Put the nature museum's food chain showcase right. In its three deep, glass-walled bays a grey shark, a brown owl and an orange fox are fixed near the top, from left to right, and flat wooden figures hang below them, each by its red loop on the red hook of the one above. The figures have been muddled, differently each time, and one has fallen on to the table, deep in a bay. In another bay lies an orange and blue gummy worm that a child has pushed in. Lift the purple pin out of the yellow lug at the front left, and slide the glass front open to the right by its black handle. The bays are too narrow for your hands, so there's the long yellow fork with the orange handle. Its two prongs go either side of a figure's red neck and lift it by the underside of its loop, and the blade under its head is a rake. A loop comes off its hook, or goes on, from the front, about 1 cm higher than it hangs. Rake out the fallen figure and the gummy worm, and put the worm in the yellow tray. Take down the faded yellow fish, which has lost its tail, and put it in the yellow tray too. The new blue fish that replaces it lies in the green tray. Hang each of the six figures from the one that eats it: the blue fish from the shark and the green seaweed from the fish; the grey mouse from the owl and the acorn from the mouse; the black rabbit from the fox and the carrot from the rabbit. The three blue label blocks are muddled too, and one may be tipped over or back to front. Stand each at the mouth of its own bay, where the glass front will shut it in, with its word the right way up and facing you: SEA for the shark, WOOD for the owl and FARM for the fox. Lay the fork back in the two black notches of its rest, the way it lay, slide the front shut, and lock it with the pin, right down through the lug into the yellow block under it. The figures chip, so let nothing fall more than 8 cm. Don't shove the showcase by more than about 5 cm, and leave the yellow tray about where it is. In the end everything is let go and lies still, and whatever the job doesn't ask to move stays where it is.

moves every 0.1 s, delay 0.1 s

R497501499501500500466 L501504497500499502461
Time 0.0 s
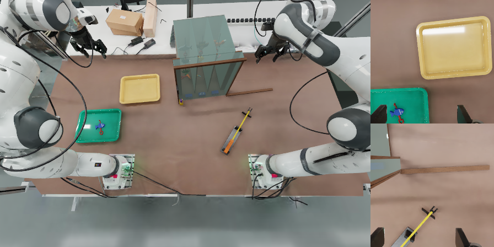C572 R607666391503599490600498509086e631599281 L375657392493600499600507499085e374599275

R494502498501500500466 L502507494499498504461
R486505495504500501467 L504517485498495509463
R478508492506500501484 L507525477498493515480
R469510487508500501500 L510530469498492519500
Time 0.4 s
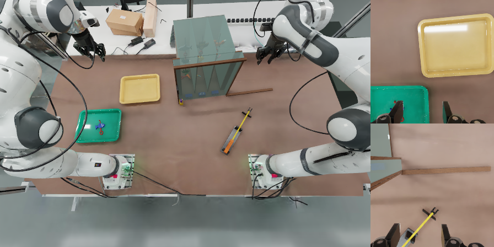C572 R604668391503600492599498510052e630599280 L376661390488599495599512503047e375599275

R464510480509500501500 L512532465500493521500
R470507479509501501500 L509524468501494518500
R470507476510501501500 L507521469503495518500
R470508476511501501500 L505520470504496518500
